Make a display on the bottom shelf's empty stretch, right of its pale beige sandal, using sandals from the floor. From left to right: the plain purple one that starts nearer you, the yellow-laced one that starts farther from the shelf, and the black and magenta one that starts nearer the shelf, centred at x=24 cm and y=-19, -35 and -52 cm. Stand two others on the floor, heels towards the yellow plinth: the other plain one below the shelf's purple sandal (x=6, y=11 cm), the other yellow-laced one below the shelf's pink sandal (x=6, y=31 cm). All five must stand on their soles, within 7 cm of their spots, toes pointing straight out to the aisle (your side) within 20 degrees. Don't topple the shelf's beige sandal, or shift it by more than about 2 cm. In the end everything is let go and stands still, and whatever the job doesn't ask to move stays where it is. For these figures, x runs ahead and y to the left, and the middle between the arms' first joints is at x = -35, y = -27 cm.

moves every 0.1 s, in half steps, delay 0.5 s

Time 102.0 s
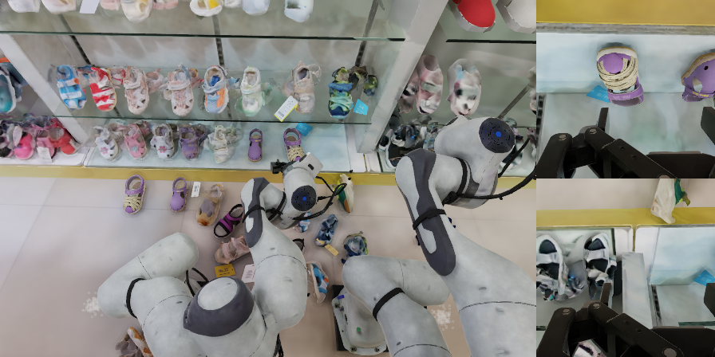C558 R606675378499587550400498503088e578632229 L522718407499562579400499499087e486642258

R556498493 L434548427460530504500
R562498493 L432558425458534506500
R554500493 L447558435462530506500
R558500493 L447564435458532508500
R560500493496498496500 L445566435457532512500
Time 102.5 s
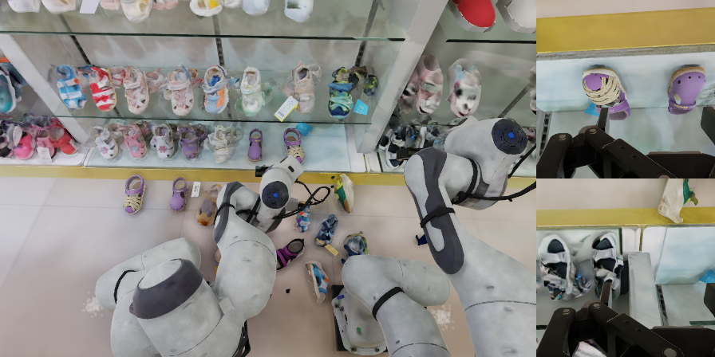C558 R610674377499586550400498503088e578631230 L511717398506570571400499509087e471626259

R550502494496498496500 L462554450464526510500
R554502491496500496500 L458552450465528512500
R556500491494500496500 L451554448463530514500
R562500491496500496500 L441558443457534518500
R564500491 L433558441455534520500
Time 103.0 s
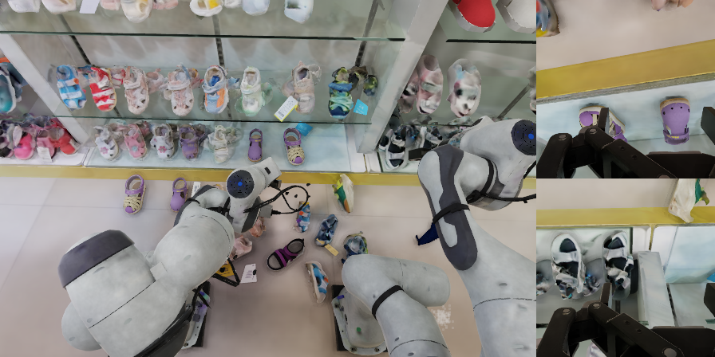C558 R618674377499586551400498503088e579630231 L498721389514582556403500525087e449612266

R560500491 L429558441457534524500
R556502493494498496500 L425556442457536526500
R548502494494498496500 L425554448461534528500
R540502494494498496500 L428548455463528528500
R532502494 L438544463469524524500
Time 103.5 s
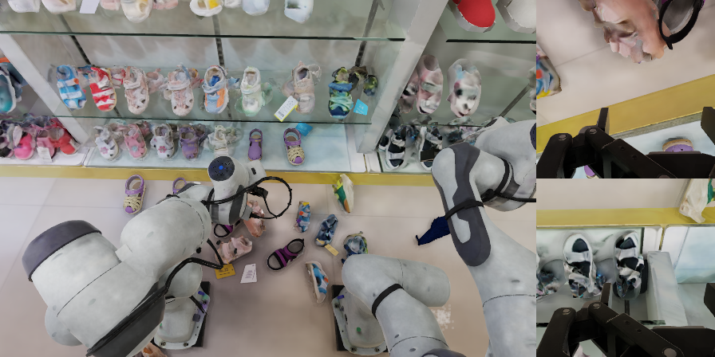C558 R627673376500586551400498503088e580628233 L486730380516593532410500543087e439608270

R524502495 L459532474475516517500
R518504495 L467526480479514515500
R516504495 L471524481479514515500
R514504495 L471520483481514513500
R514504495 L475520487481512513500e518494535
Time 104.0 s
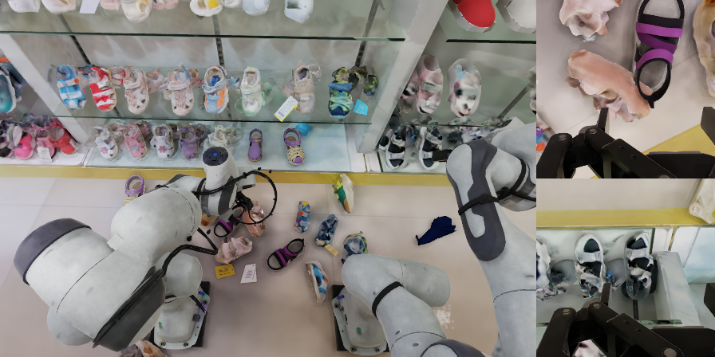C558 R635673375500586550400498503088e581626235 L473738371506599510420499560087e438608272

R514504495 L477518487483510511500e518494535
R514502497 L477516489483510513500
R510502498 L479516487485510513500
R506500500 L479516487485510513500
L483514489485508511500
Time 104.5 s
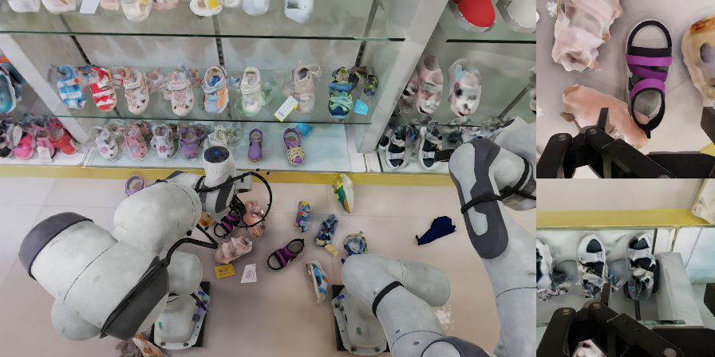C558 R636673375500587550400498503088e581625235 L467742368500600501425499566087e439607275

L488510493486506509500
L492508494488504507500
L494506496490504506500
L494506496490504506500
L494506496490504506500
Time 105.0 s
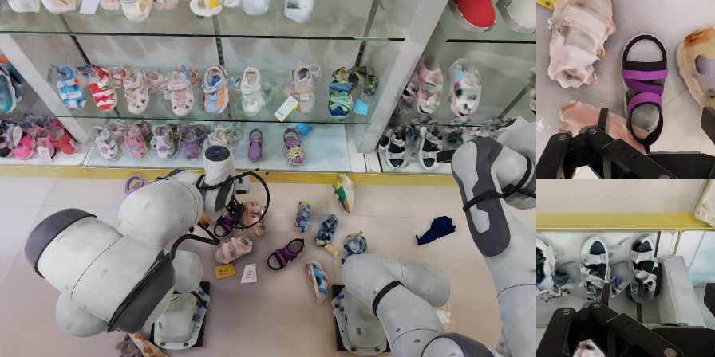C558 R638673374501587549400499502088e582625236 L464743366496600497427499569087e441607277

L498506498492502504500
L500506498494502502500
L502504498
hold
hold
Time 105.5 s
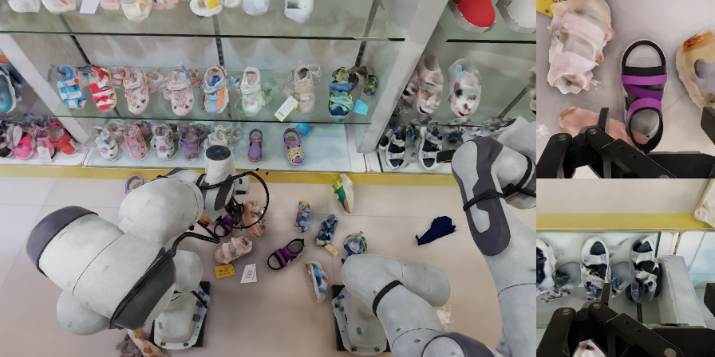C558 R638673374501587549400500502088e582624237 L463744365494600495428499570087e441607278

hold
hold
L498496500
L498496500
hold
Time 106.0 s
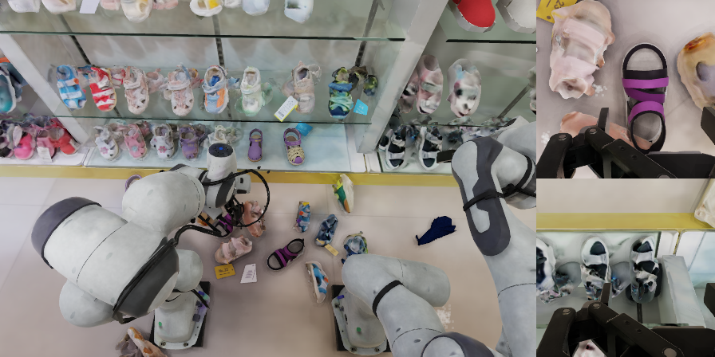C558 R638673374501587549400500502088e582624237 L463745365493599491429501571087e442606281

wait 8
L498502496
L498502496
L498504496
L498504496
L500532500500502500493
L502562502500506500493
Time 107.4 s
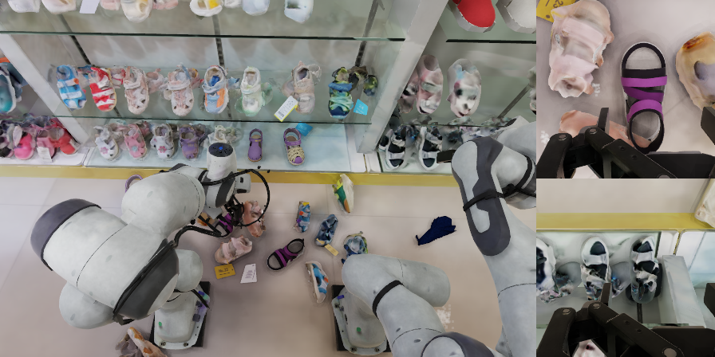C558 R638673374501587549400500502088e582624237 L463744366492599492429500571087e442606281

L504576506500508500493
L508592506498506498500
L510598506496502494500
L514578507494500492500
L516574503494498490500
L518566505496498490500
L520554507498498490500
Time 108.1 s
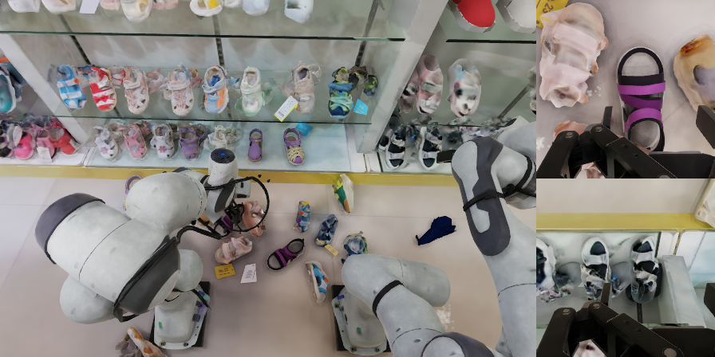C558 R638673374501587549400500502088e582624237 L461749365489599494431496573080e442606284

L522552505496498490500
L522546505496498490500
L522544507498498490500
L526538507497498488500
L526534509495498488500
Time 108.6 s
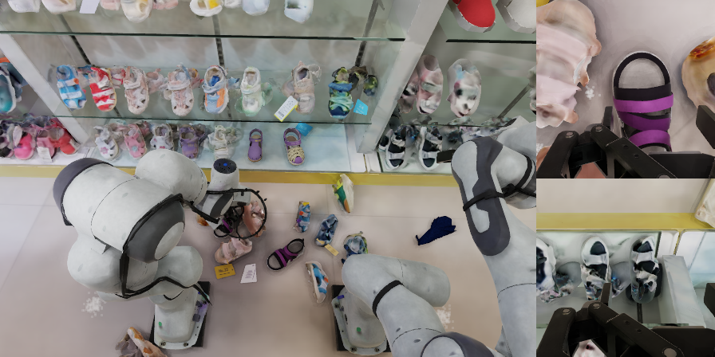C558 R638673374501587548400500502088e582624237 L460760365487599494432496573080e442605300

L524532509495498488500
L523532511495496488500
L522534509497496488500
L524530507495496488500
L526526505495496488500
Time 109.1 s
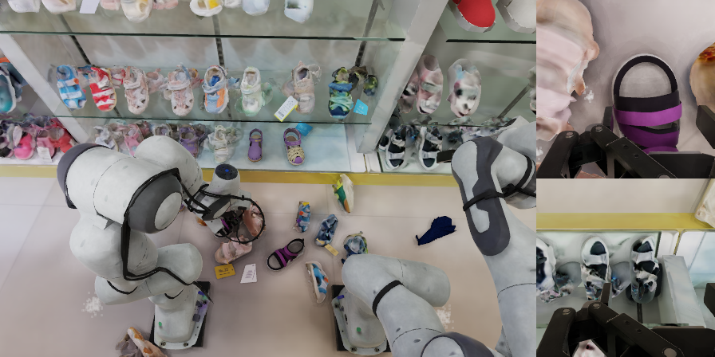C558 R638673374501587548400500502088e582624237 L460766364486599494433495574080e438606311

L526520507495498488500
L524516509498498490500
L524514507498498490500
L524512507498498490500
L522512505498498492500
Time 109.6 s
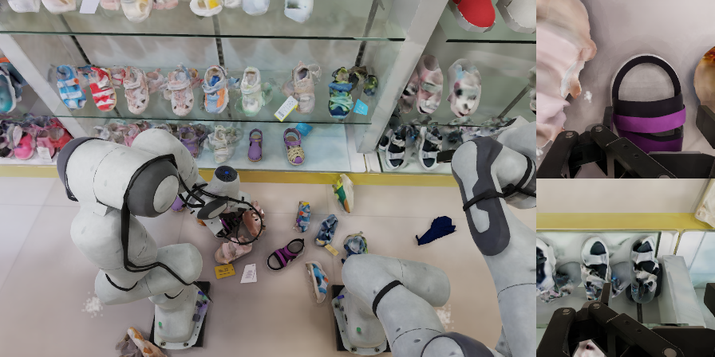C558 R638673374501587548400500502088e582624237 L459769364487599494432496574080e435607318

L516510501498500494500
L510508500
L504504498
hold
L498496500
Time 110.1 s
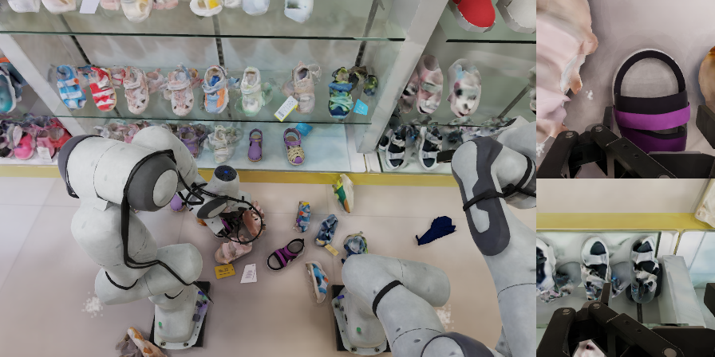C558 R638673374501587548400500502088e582624237 L461770365489599493432498573080e434608321

L496496502
L496496502
L496496502
L496496502
L496496502
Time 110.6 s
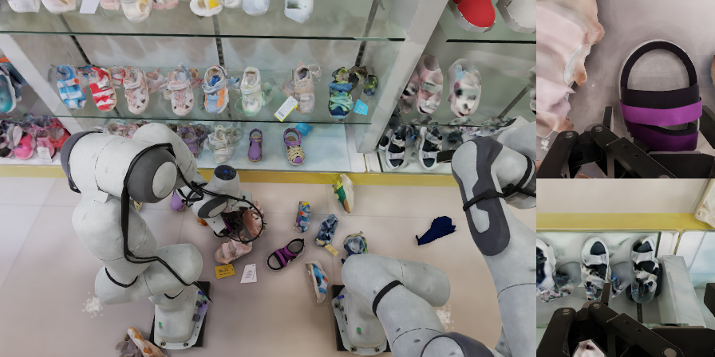C558 R638673374501587548400500502088e582624237 L463772365492599492432501573080e433609325

L496496502
L496496502
L496496502
L496496500
L496496500
L496496498
L496498496
L498500496
L498500494
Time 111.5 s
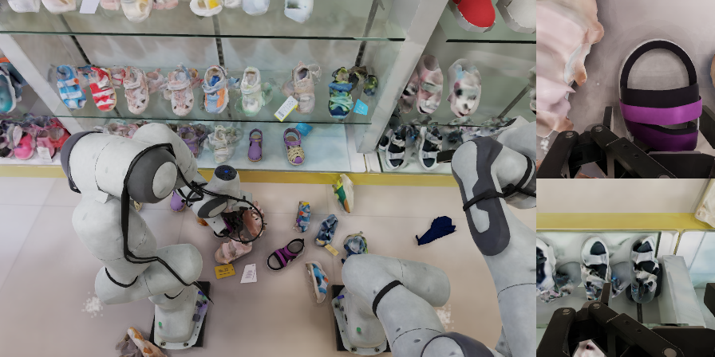C558 R638673374501587548400500502088e582624237 L463772365492599492432500573080e433609325

L498502492
L498502494
L498500496
hold
hold
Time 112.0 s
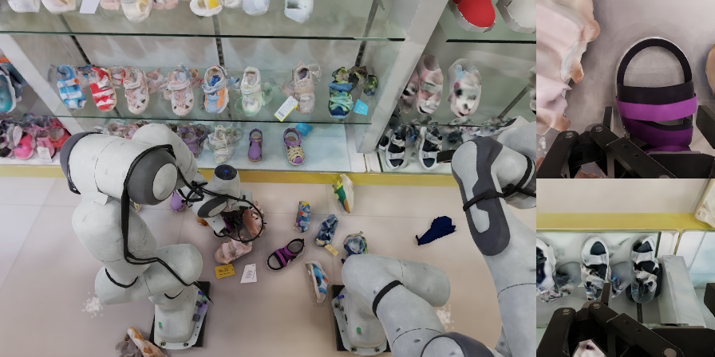C558 R638673374501587548400500502088e582624237 L463772366492599493432499573080e433609324

hold
L502500500500498500460
L502500500498498500460
L502500500498498500460
L502500500498500500460
L502502500498500498460
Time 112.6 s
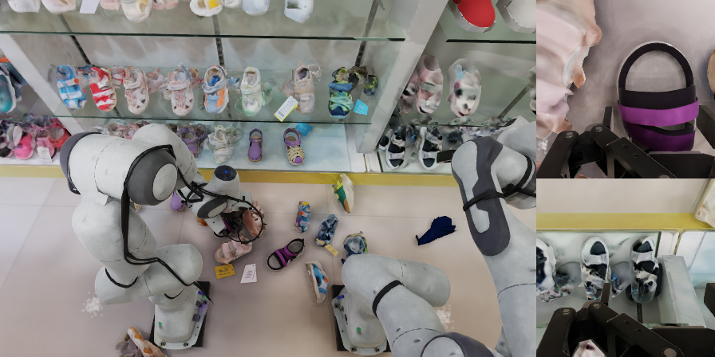C558 R638673374501587548400500502088e582624236 L462772365491599493432500573080e433609324

L502504500498500498460
L502504500498500498460
hold
hold
hold
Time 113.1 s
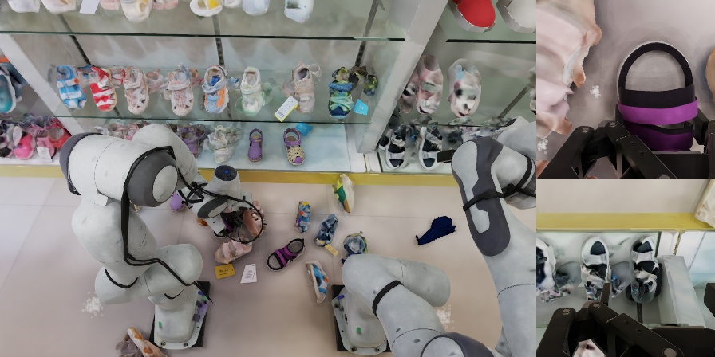C558 R638673374501587549400500502088e582625236 L462771365491599493432499573062e434608323

hold
L494498492
L485494485
L479488479
L473484473
L475466477
L477450487506502506490
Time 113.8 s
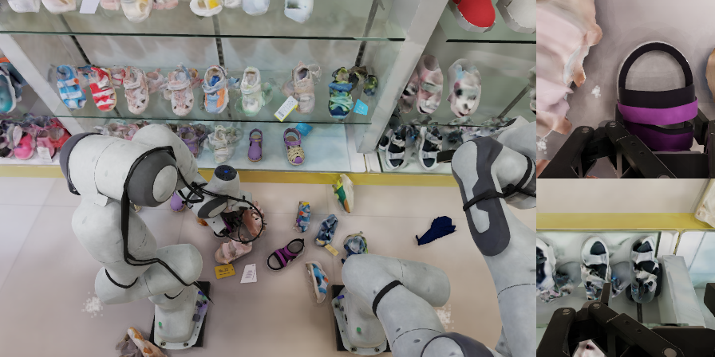C558 R638673374501587549400500502088e582625236 L462771365491599493431499573062e434608323

L478418499508502508490
L480392509510504510490
L487368513513504511490
L489354517512504509490
L491384514512504507490
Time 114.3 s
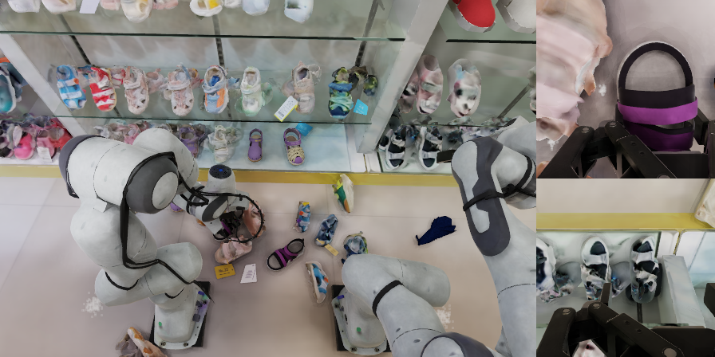C558 R638673374501587549400500502088e582625236 L462770362496599488431506572062e436607317

L493422514510502504490
L494460508508500502490
L494484502
L494494498
L494494500
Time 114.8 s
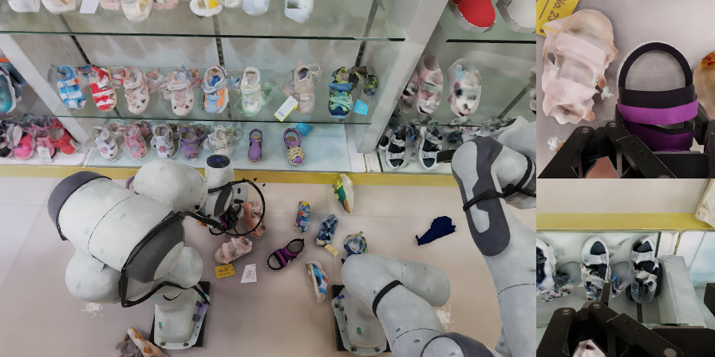C558 R638673374501587549400500502088e582625236 L461756361494599488431505572062e443605293

L496494500
L498494500
L500494500
L498494500
L498496500
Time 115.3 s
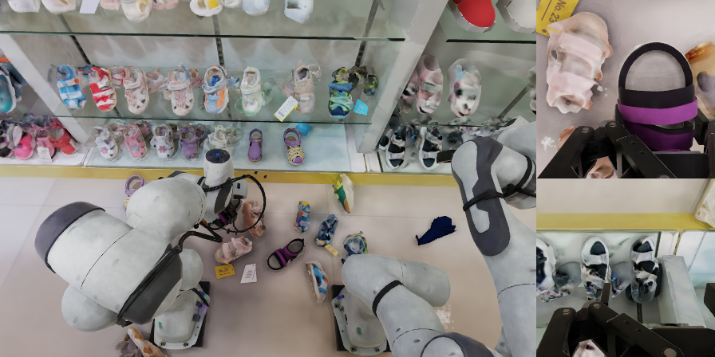C558 R638673374501587548400500502088e582625236 L460747363492599492431500573062e443607279

L496496500
L496498500
hold
hold
hold
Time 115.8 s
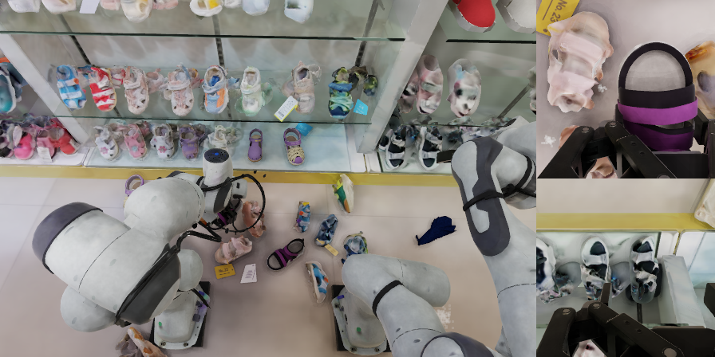C558 R638673374501587548400500502088e582625236 L460747363493599492431501573062e443607279

hold
hold
L528490509504490496490
L555478517510478492490
L557478519510478492490
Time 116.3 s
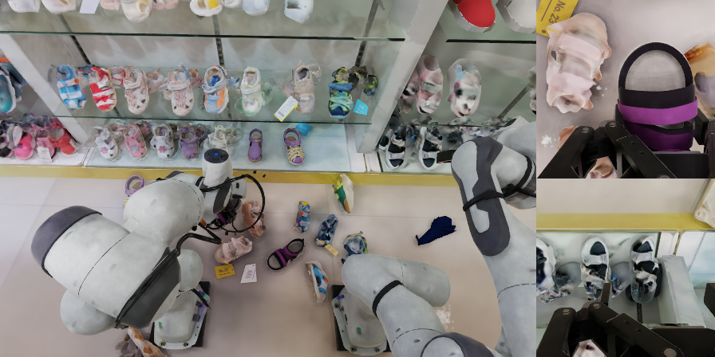C558 R638673374501587548400500502088e582625236 L460747363492599493431500573062e443607277

L571470525513474489490
L581468528517470487490
L577470528517470487490
L584468532519468487490
L586466534521464487490
L582468534519466489490
L586468536521466489490
L590466536521466489490
